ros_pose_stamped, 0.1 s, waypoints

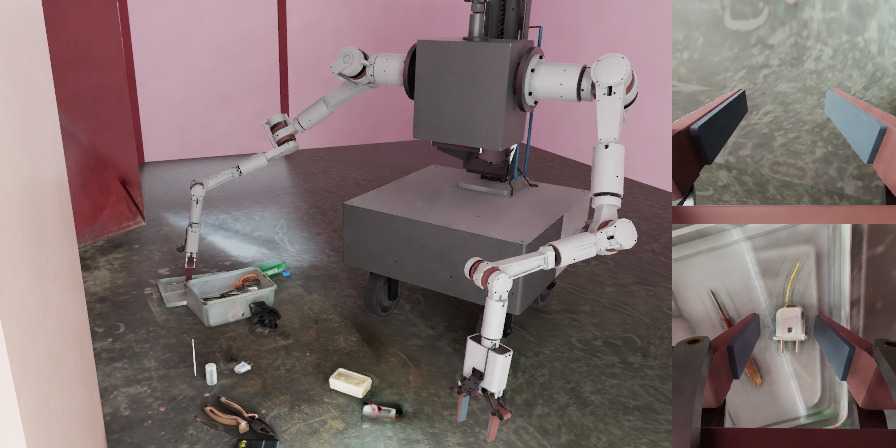R 395 -863 43, 13 -12 -98, -69 -73 0, 50. L 672 345 145, 9 -3 -100, -27 -96 0, 68. Base. Camera 1655 726 955, -75 -56 -34, -60 80 0
right_pose: {position: {x: 0.3952, y: -0.8634, z: 0.0426}, orientation: {x: 0.926, y: -0.368, z: 0.082, w: 0.031}}
right_gripper: {position: 0.0498}
left_pose: {position: {x: 0.6717, y: 0.3447, z: 0.1446}, orientation: {x: 0.990, y: -0.134, z: 0.049, w: 0.007}}
left_gripper: {position: 0.0676}
base: {forward: 0.0000, left: 0.0000, turn_left: 0.000}

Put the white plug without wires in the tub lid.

right_pose: {position: {x: 0.3950, y: -0.8605, z: 0.0559}, orientation: {x: 0.925, y: -0.370, z: 0.080, w: 0.032}}
right_gripper: {position: 0.0508}
left_pose: {position: {x: 0.6717, y: 0.3444, z: 0.1445}, orientation: {x: 0.989, y: -0.138, z: 0.048, w: 0.008}}
left_gripper: {position: 0.0692}
base: {forward: -0.0001, left: 0.0000, turn_left: 0.000}
